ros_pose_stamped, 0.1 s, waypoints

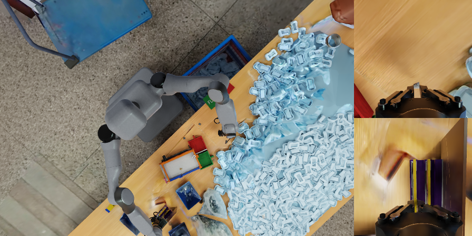R 621 -445 42, 0 0 -100, 99 10 0, 5. L 519 274 40, 20 -17 -97, 66 75 0, 10. Camera 153 167 2011, 3 -2 -100, 69 72 1
right_pose: {position: {x: 0.6212, y: -0.4446, z: 0.0421}, orientation: {x: -0.669, y: -0.743, z: -0.002, w: 0.000}}
right_gripper: {position: 0.0049}
left_pose: {position: {x: 0.5193, y: 0.2744, z: 0.0401}, orientation: {x: 0.352, y: 0.927, z: -0.044, w: 0.123}}
left_gripper: {position: 0.0102}

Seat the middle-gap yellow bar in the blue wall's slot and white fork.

right_pose: {position: {x: 0.6195, y: -0.4390, z: 0.0748}, orientation: {x: -0.669, y: -0.743, z: 0.001, w: -0.001}}
right_gripper: {position: 0.0000}
left_pose: {position: {x: 0.5189, y: 0.2750, z: 0.0399}, orientation: {x: 0.348, y: 0.928, z: -0.046, w: 0.125}}
left_gripper: {position: 0.0000}
